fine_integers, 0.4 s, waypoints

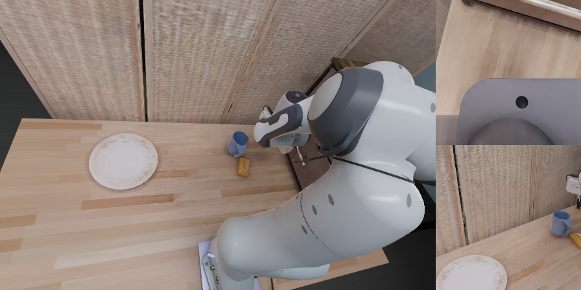R 422 -248 146, 7 -24 -97, -96 -29 0, 37. Camera -1 251 804, 49 -30 -82, -16 -95 26
42221,-24820,14632,23867,-17708,3023,3739

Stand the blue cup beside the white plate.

48443,-11513,13789,28548,-13035,9,3832
